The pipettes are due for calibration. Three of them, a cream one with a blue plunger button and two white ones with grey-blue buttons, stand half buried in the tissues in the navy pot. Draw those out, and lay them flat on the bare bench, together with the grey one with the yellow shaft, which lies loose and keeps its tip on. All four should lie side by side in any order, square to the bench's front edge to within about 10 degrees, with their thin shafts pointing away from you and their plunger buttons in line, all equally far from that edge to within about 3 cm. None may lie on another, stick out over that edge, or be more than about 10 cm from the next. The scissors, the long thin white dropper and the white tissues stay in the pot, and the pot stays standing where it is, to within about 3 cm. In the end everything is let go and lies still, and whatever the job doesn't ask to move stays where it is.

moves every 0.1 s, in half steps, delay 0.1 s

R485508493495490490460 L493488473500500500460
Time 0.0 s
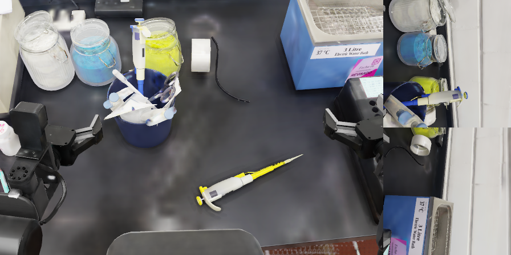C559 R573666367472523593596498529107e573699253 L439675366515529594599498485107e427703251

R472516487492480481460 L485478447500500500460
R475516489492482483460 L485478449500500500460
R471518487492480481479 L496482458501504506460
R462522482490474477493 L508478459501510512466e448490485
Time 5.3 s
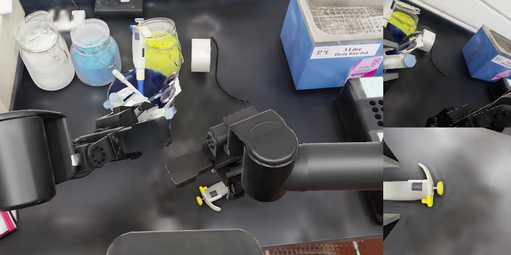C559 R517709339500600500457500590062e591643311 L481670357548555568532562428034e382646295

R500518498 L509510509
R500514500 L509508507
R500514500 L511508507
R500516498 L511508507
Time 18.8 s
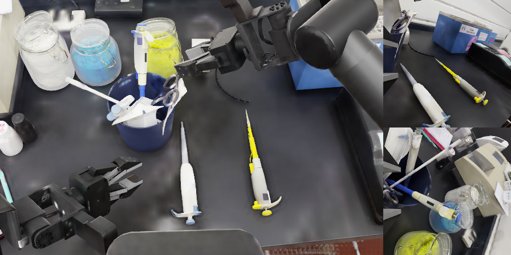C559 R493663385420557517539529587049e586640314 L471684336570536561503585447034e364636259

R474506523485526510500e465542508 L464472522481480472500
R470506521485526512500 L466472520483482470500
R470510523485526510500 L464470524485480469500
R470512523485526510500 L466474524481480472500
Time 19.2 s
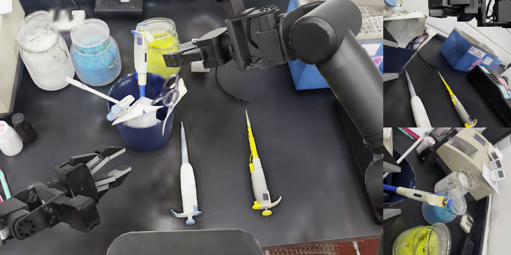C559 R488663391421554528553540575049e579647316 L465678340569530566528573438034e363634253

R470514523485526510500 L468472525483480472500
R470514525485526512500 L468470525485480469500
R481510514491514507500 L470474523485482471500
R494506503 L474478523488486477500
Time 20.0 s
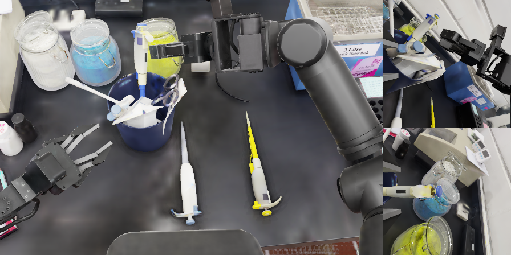C559 R482666395423552536562551560049e572653316 L456671347563523575561545435034e363633248

L489488511495492490500
L489488511495494490500
L489488509495494490500
L489488509495494490500
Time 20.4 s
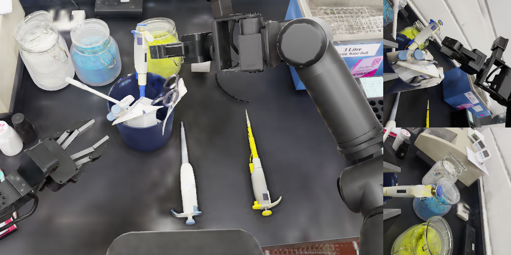C559 R482666395423552536562551560049e572653316 L454669349561522576567538436034e363633248

L493490507497496492500
L494494505
L496496502
L496498502
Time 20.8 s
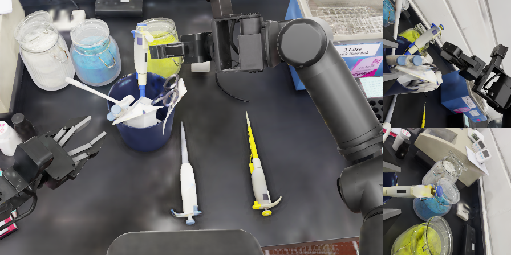C559 R482666395423552536562551560049e572653316 L453668350560521577569534437034e363633248

hold
hold
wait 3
R481514510 L512498519498500500500
R464526518502498500500 L526494540496500498500
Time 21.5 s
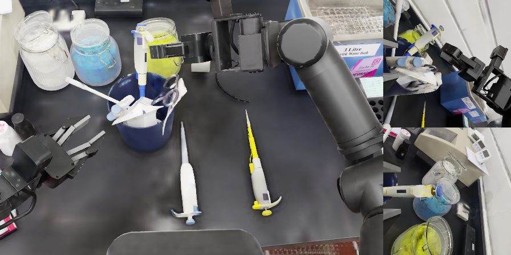C559 R481666396423552537562551560049e571653317 L453668351560521577570534437034e363633249

R451534517 L530496541
R455530517 L523502532
R465522514 L516506520
R473516511 L514504521498500500500
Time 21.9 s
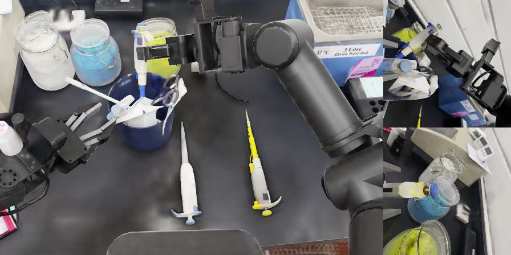C559 R473672400422552536562550561049e565652318 L458668358560522577570532436034e364634259

R477514510 L513504525498500498500
R484510506 L508504519
R490506503 L504506516498502498500
R492504503 L503506514
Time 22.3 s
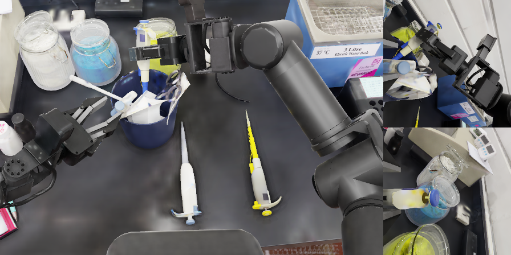C559 R470674402423552536562550561049e562652319 L459668362561522576570530436034e365634264

R492504501 L501508514498502498500
R494504501e504488504 L503506512
R496504502e506486503 L503508512496500498500
R500506502 L505510510
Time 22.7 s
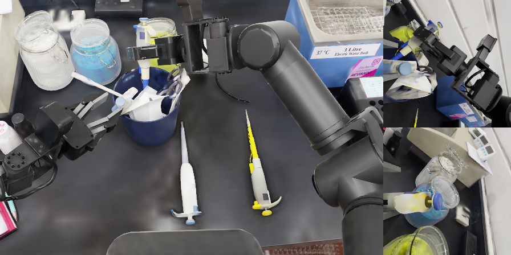C559 R469674402422551536561551561049e561651319 L459669364561522576570529435034e365634266

L503508508
L502506504
L504504502
R498500500500500500460 L504504502500502500466
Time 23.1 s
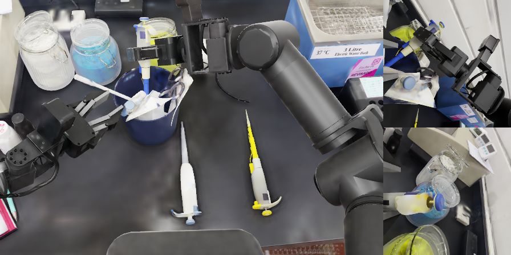C559 R469675402422552536562550561049e562650320 L460670366561523576570528435034e365634268

R498500500500500500460 L504504500500500500466
R498500500500500500461 L502502500500500500478
R498500500500500500479 L504502498
R500500500500500500481 L504504498
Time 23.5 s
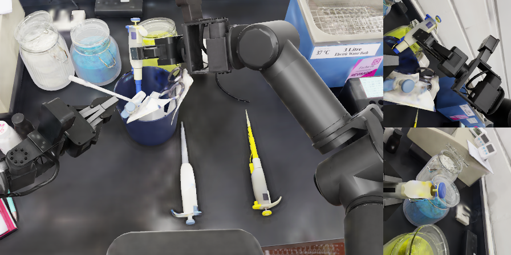C559 R469675402423552536562550561021e562650320 L460670366561522576570528435000e366634268

R500500500500500500481
R500500500500500500481
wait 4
R500500500500500500516 L487484491501512510500
R500500500500500500516 L474468481502524518500
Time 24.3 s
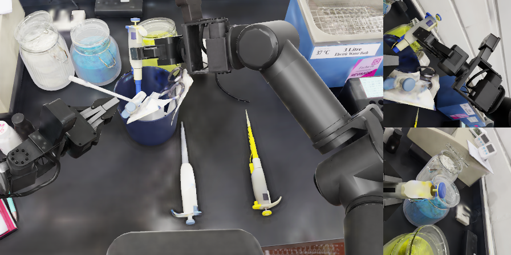C559 R469675402423552536562550561021e562650320 L460671365563524574568529432000e365634267

R500500500500500500514 L471460491504526522500
L484472500504528522500
R494504503 L493484509506528521540
R488506505 L497492512506526521540
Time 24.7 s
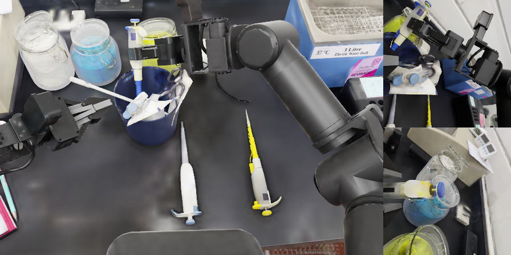C559 R468675402422552536562550561035e561650320 L457666362574535558545539420008e365632264

R486508505 L503496510504528522534
R486508505 L505494512504528520514
R490508505e496488504 L503494514504528520500
R492506503e500486504 L503494512504528522500
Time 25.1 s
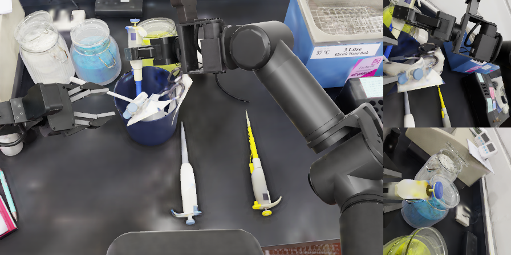C559 R466676403422552536562550561035e559650320 L458667363578544544523545414041e366630269

R500506504 L503494512504528522500
L505494512504528520500
L503494514504528520500
L503494512504528522500
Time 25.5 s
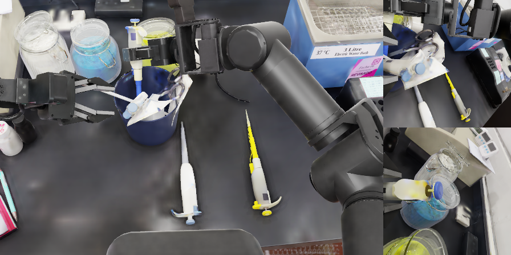C559 R465677403423552536562550561035e559648321 L459667365578556528497548412041e369628278

R502500500500500500465 L503494514506528521500
R502500500500500500465 L505494512506530521500
R500500500500500500476 L503494514504528520500
R498500500500500500481 L503494514504528520500e531500547
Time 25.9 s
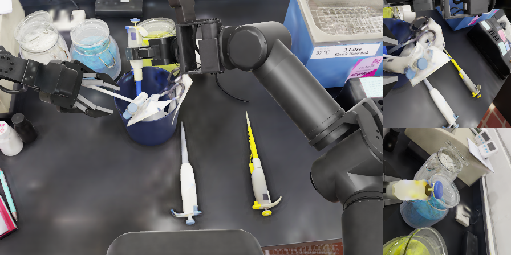C559 R465677404423552536562550561020e560648321 L460668366572569511468547418041e375626288

R498500500500500500481e506488503 L501494514504528522500e533502547
R500500498500500500481e508486503 L505496512502528520500
R504502500 L505496512502528520500
L503496514504528522500
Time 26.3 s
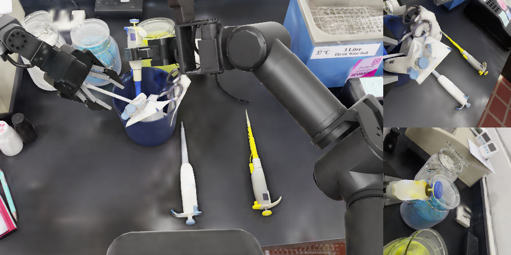C559 R465677403422552536562550561020e560647321 L460668368563578500447543427041e380626296

L503494512503516512500
L501494506
L496496502
L498496500
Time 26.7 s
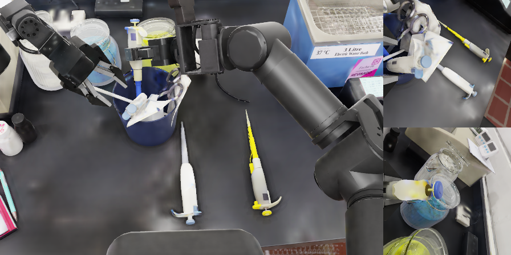C559 R465677403423552536562550561020e560647321 L460668369556582495437539433041e385625302

L500496500
hold
hold
hold
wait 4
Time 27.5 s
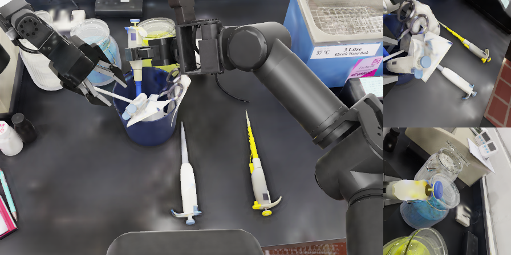C559 R465677403423552536562550561020e560647321 L460667369557582495437539433041e385625301

L505518493498494498500
L513534489493490495500
L509532487494494497500
L511530493
L516526498
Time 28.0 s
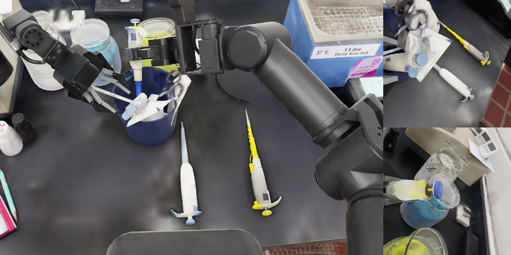C559 R465677403423552536562550561020e560647321 L462671368559581496441539429041e384626300

L518530496
L512518497
L510516497
L510516497
